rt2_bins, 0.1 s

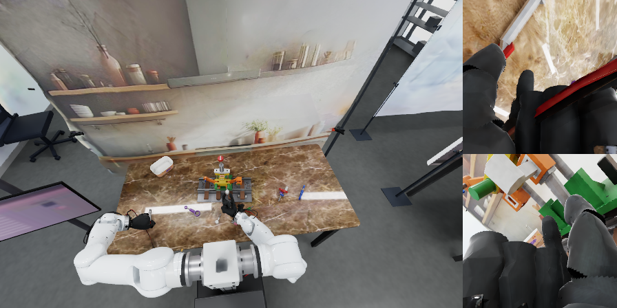R 453 -41 106, 99 -13 -4, -13 -99 -4, 19, tips 12 -129 205, 18 -157 188, -24 -127 100, -12 -128 91, 9 -120 81. L 342 473 58, 28 6 -96, 20 -98 0, 29, tips -25 125 203, -14 156 194, -28 125 101, -16 123 93, 2 118 87. Camera -116 -40 1262, 62 -4 -79, -9 -100 -2

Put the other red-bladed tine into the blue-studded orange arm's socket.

0 128 128 128 128 128 128 196 128 128 128 128 128 128 128 128 128 128 128 128 128 128 128 131 130 122 128 128 128 176 128 128 128 128 128 128 128 128 128 128 128 128 128 128 128
